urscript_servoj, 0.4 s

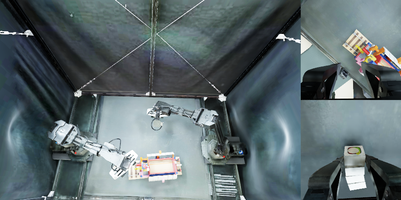R joints -29 30 -4 1 64 -115, 230 -55 40, -1 -1 -100, 7 100 -1, 35. L joints -23 3 -10 0 95 -161, -152 117 269, -1 -2 -100, 74 -68 0, 39. Camera -229 15 1235, 45 -1 -89, 2 -100 2
servoj([-0.5122, 0.5322, -0.0769, 0.0088, 1.1180, -2.0073]) # right
rq_move(112) # right
servoj([-0.3947, 0.0566, -0.1779, -0.0065, 1.6494, -2.8105]) # left
rq_move(94) # left

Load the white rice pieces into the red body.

servoj([-0.4056, 0.3790, -0.1004, 0.0047, 1.2707, -2.1167]) # right
rq_move(255) # right
servoj([-0.4058, 0.0474, -0.1778, -0.0125, 1.6583, -2.8191]) # left
rq_move(91) # left
